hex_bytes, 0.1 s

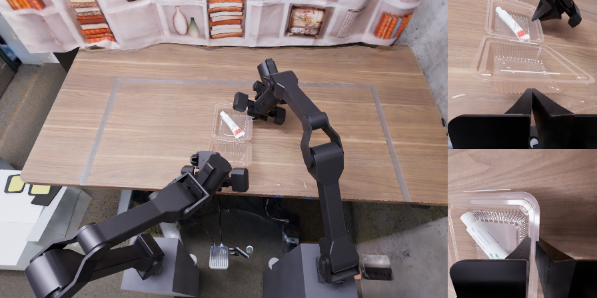R 99 794 580, -36 92 15, 92 37 -10, 2. L 0 724 340, 33 66 68, 94 -29 -18, 0. Camera 826, 0 87 49, 100 0 0

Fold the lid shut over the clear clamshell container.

800800800800800800FFF84681B7EB8028047F5FFF
